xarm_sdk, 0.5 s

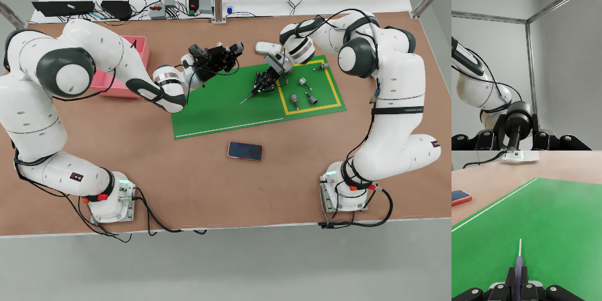R 466 -161 22, -53 74 -41, 81 58 0, 10. L 423 -46 366, 14 -83 55, -9 54 84, 32. Camera -174 26 1018, 31 -2 -95, -4 -100 1
right.set_servo_cartesian([465.9, -160.7, 21.8, -179.6, -65.6, 125.4])
right.set_gripper_position(99)
left.set_servo_cartesian([423.5, -45.7, 365.9, 57.0, 0.1, 9.5])
left.set_gripper_position(305)

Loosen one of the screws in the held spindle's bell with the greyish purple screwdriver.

right.set_servo_cartesian([467.6, -160.5, 18.5, -179.9, -66.2, 126.2])
right.set_gripper_position(3)
left.set_servo_cartesian([423.5, -45.7, 365.9, 57.0, 0.2, 9.5])
left.set_gripper_position(0)
